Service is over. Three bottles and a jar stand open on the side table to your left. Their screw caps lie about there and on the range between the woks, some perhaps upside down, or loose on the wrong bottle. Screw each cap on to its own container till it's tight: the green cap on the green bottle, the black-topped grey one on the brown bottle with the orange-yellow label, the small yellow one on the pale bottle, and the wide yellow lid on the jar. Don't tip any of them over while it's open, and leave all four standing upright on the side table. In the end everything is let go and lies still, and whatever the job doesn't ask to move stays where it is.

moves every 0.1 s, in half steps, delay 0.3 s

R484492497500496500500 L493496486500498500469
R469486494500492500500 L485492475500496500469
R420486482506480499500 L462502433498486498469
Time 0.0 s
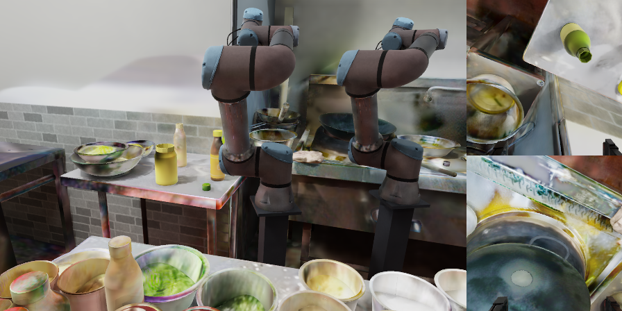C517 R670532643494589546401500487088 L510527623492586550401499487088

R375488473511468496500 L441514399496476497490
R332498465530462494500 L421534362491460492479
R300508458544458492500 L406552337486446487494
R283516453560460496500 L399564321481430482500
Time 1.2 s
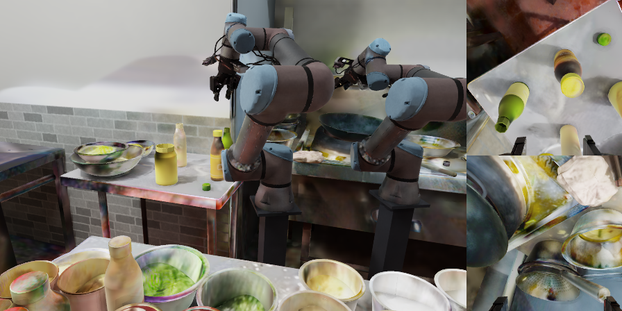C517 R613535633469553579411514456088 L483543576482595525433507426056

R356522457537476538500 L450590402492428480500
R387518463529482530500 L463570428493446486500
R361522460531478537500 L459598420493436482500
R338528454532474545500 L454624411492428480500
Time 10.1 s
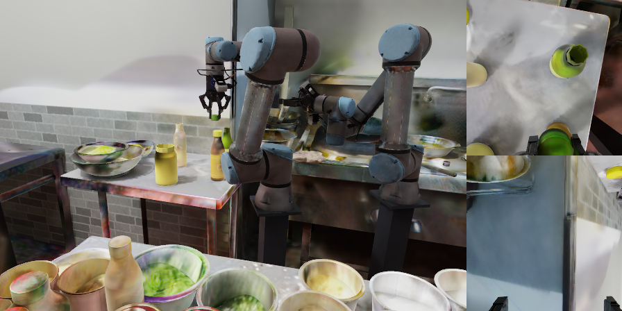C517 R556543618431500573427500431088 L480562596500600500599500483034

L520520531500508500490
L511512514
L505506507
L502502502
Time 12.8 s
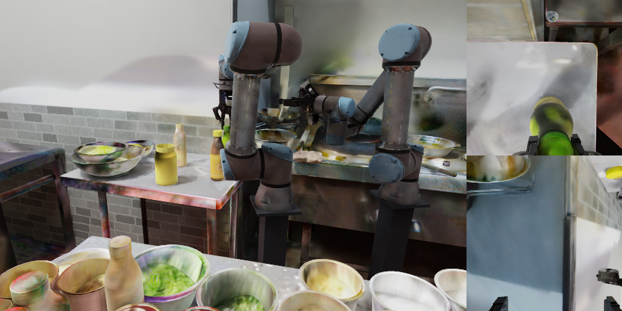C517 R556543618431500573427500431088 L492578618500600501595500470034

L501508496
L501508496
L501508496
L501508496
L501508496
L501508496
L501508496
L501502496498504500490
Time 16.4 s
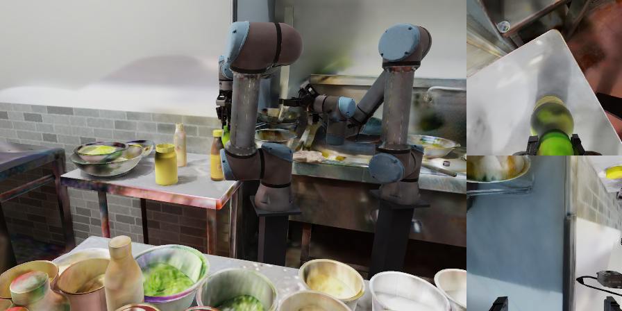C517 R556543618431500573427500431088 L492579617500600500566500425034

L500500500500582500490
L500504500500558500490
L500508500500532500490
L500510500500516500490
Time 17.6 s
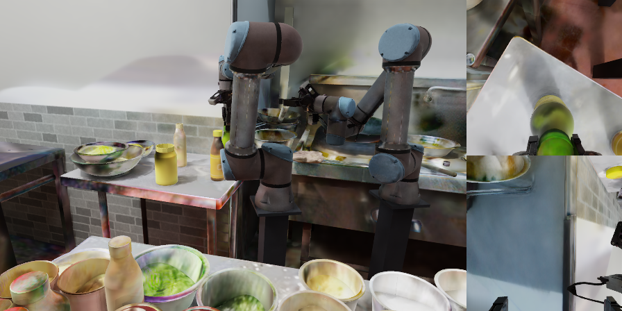C517 R556543618431500573427500431088 L492579618500600501521501402034

L501504496
L501504496
L501504496
L501504496
L501504496
L501500496498504500490
L501494496498508500490
L501492496500536500490
L500492498500562500490
L500494500500586500490
L500494500500600500490
L500498500500580500490
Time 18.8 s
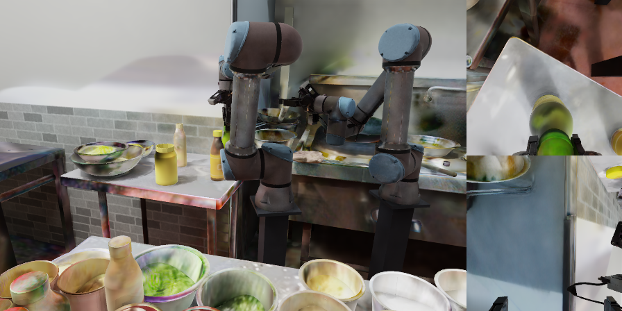C517 R556543618431500573427500431088 L492579617500600500516500401034

L500502500500556500490
L500506500500532500490
L498510500500516500490
L498508500500508500490
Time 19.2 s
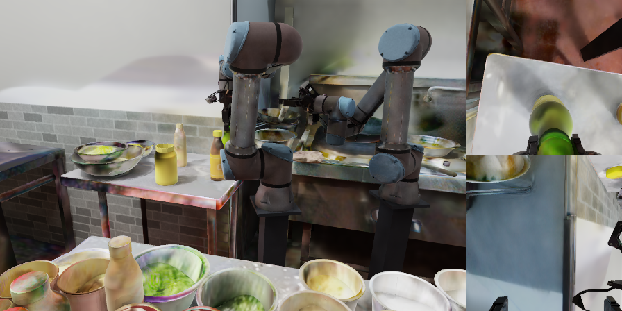C517 R556543618431500573427500431088 L492579617500600500480500402034

L498508500
L500504500
hold
hold
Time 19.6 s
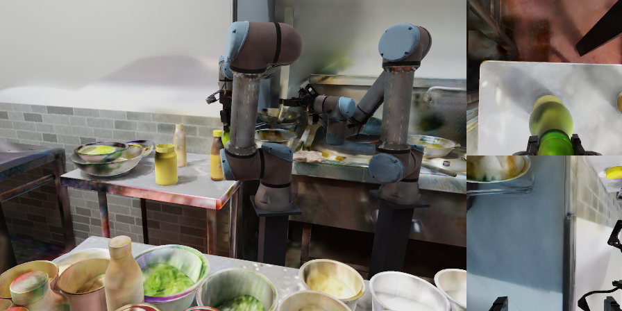C517 R556543618431500573427500431088 L492579617500600500470500405034

hold
hold
hold
hold
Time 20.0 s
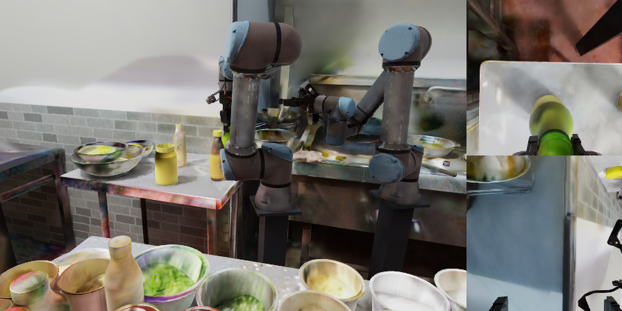C517 R556543618431500573427500431088 L492580617500600500470500405034

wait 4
L498504498500518500490
L498504498500536500490
L498506498500554500490
L498506498500564500490
L498506498500568500490
L500506498500568500490
L500504498500564500490
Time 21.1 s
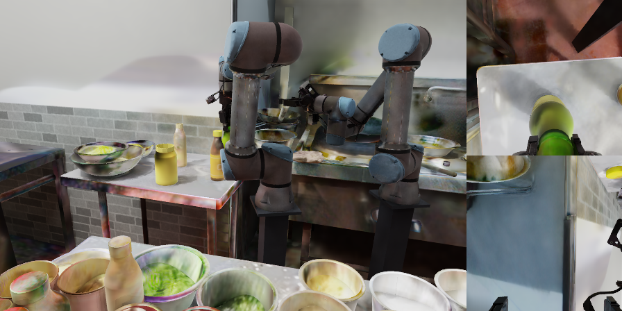C517 R556543618431500573427500431088 L492580617500600500458500409034

L500502498500558500490
L500502500500554500490
L500500500500550500490
L500500498500548500490
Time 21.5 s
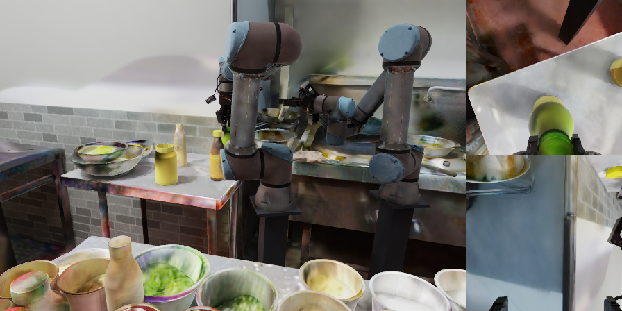C517 R556543618431500573427500431088 L492581617500600500433500426034

L498500498500548500490
R489510496 L498500498500548500490
R479518492500496500500 L498500498500548500490
R446544483500490500500 L498500498500546500490
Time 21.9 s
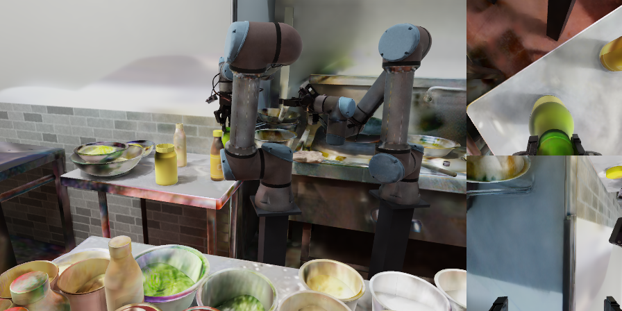C517 R556543618431500573427500431088 L492581617500600500420500440034

R420566474500484500500 L498500498500546500490
R389590466500478500500 L500500498500546500490
R365608459500474500500 L500500498500546500490
R350618456500474500500 L500484498500536500490
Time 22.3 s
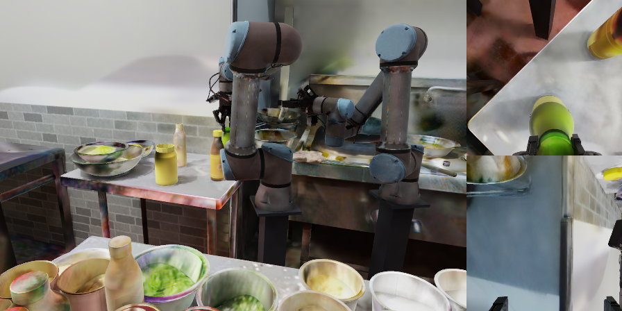C517 R553546617430500572428500430088 L492581617500600500410500457034

R340626454500472500500 L500468498500526502490
R335626459500474500500 L509424494500516502490
R332624463500476500500 L515382495500512500490
R344608475500480500500 L524356491500510500490
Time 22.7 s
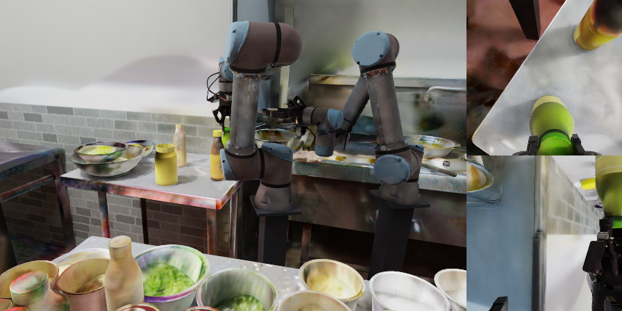C517 R536559613423500563437500423088 L492580617500600500403500476034

R356592484500484500500 L529344487500510500490
R387566496500488500500 L527364487502508500490
R412546503500492500500 L523388488502508500490
R444528505 L516424493
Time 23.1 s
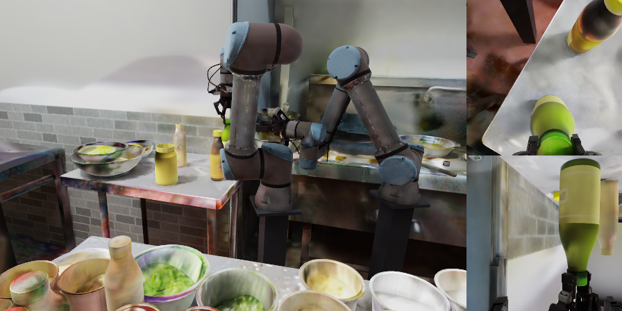C517 R519571609417500556444500417088 L493569617500600499402500480034

R465516503 L509452496
R481508502 L505474497
R490506500 L502484498
R494504501 L500490498
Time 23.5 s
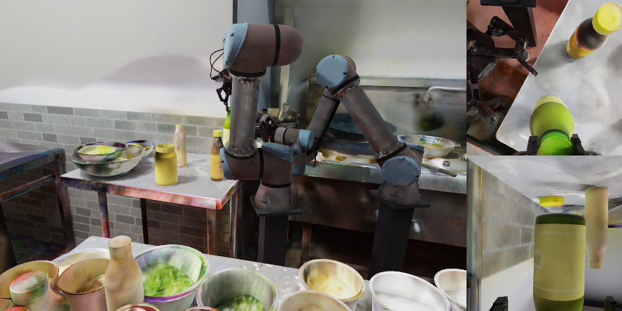C517 R507578609415500553447500415088 L496556615500600500401500483034

R496504499 L500494500
hold
hold
hold
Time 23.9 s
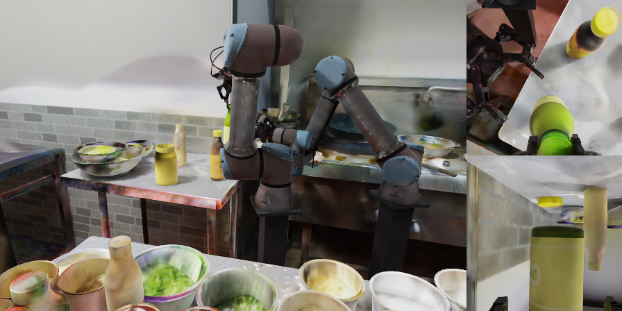C517 R506578609415500553447500415088 L497553615500600500401500484034

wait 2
R487498506
R471498511
R444498526
R420498541
R422498544
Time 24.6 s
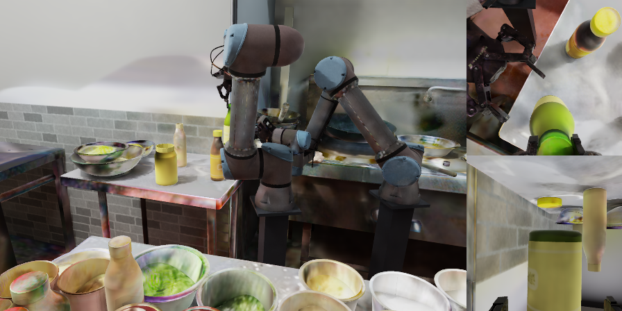C517 R504579610415500553447500415088 L496553615500600501401500484034

R429500541
R451500529500500500460
R470500518500500500460
R484500511500500500460
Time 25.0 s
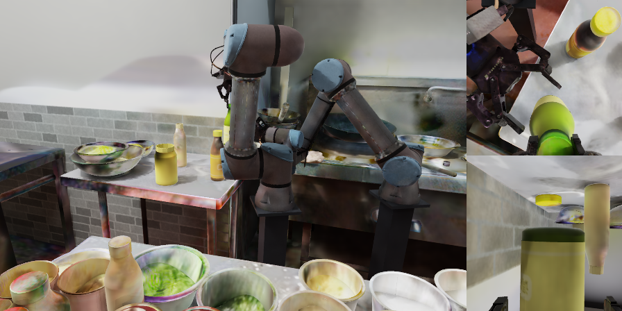C517 R497579613415500553447500415088 L496553615500600500401500484034

R493500507
R497500504500500500460 L500500500500518500490
R500500502500500500460 L500500500500536500490
R500498500500500500460 L500500500500568500490
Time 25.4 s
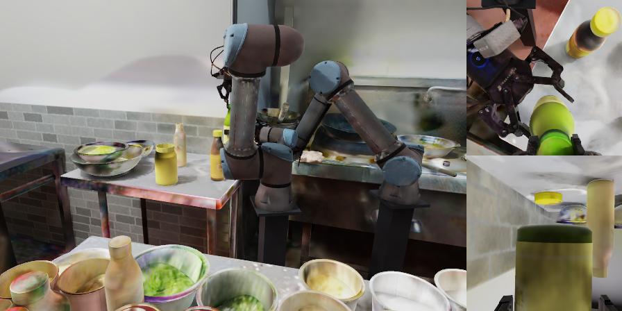C517 R492579616415500552448500415073 L496553615500600500401500484034

R502498500500500500460 L502502500500596500490
L502502500500618500490
L502502498500634500490
L502502498500642500490
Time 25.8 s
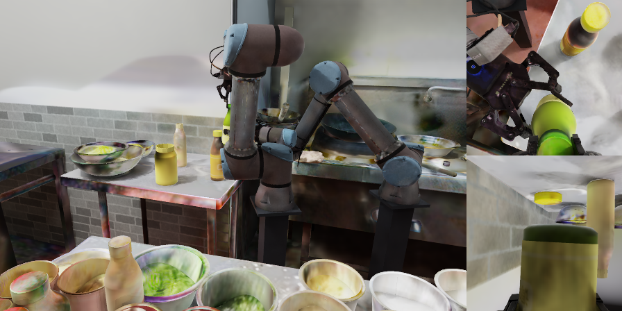C517 R492579616415500552448500415066 L496553615500600500400500497034

L502502498500646500490
R500496500500502502522 L500500498500612500490
R500496498500500502522 L500500500500578500490
R498496498500500502522 L500500500500544500490
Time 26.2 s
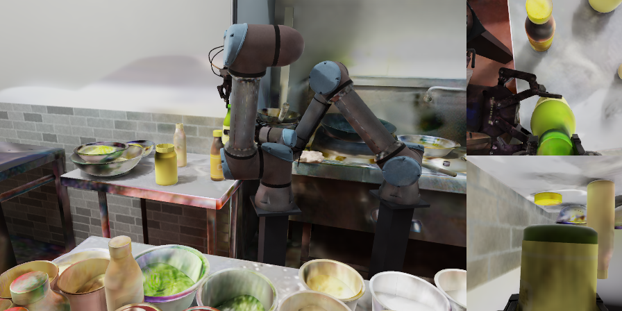C517 R492579616415501552448500415066 L496553615500600500412500548034

R498496498500500502522 L500500498500522500490
R513496488500500500522 L500500498500510500490
R528502481500498500507
R570504457
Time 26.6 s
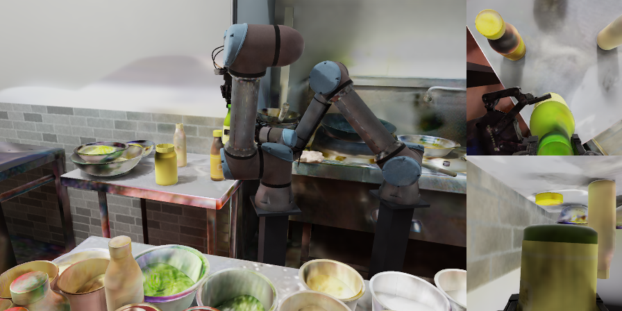C517 R492579616415500553447500415073 L496554615500600500437500577034

R607506433
R645506427500502498500
R674506426
R692504458498512498500
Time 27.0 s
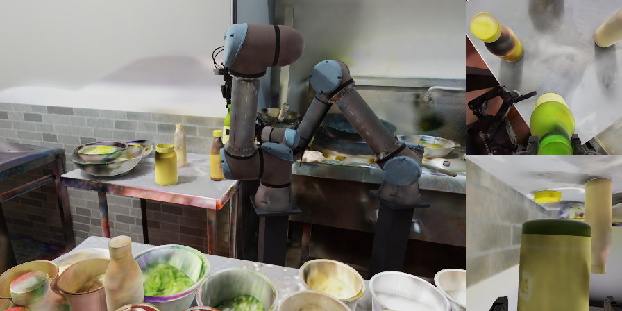C517 R497578613415499552448500415088 L496554615500600500440500580033

R704504491498520498500
R706504531498528498500
R706504559498534498500
R694504571500536498500 L488506510500490500490
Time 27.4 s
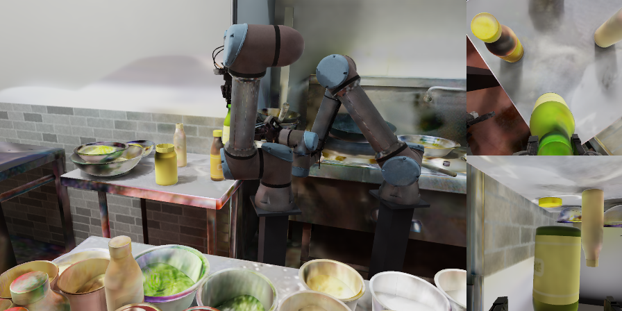C517 R515578606416499554446500416088 L496554615500600500439500580033

R681504575500536500500 L474512519500482500490
R645504561500530500500 L448524535500444500490
R613504549500524500500 L427534549500408500490
R573504533498516498500 L409542557500372500490
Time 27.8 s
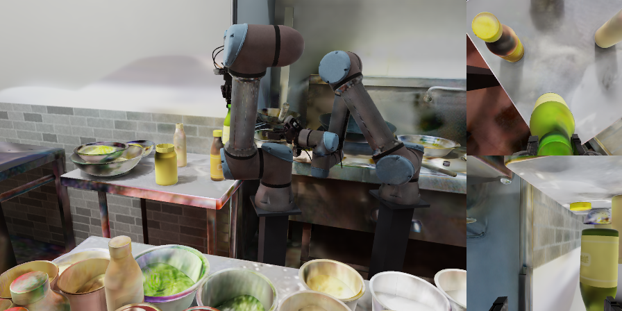C517 R539578611423500564436500423088 L496554615500600500438500579033

R543506519498510498500 L398548563500348500490
R522508511498506498500 L393554567500334500490
R511506506 L391558568500326500490
R507506504 L395562565500338500490
